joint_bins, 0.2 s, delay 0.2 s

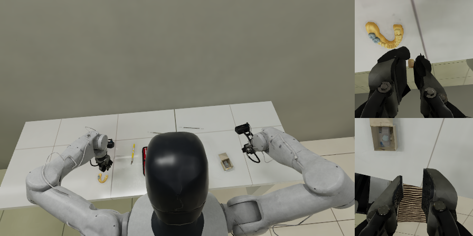R joints 94 -47 -109 -120 35 -2 37, 348 -398 207, 27 7 -96, 26 -97 0, 21. L joints -22 -32 40 -90 -17 10 -72, 364 388 91, -20 5 -98, -23 -97 0, 5. Camera -101 -14 1234, 56 -2 -83, -9 -100 -3

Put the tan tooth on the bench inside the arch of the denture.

128 128 128 128 128 128 128 43 129 125 133 136 124 122 131 0
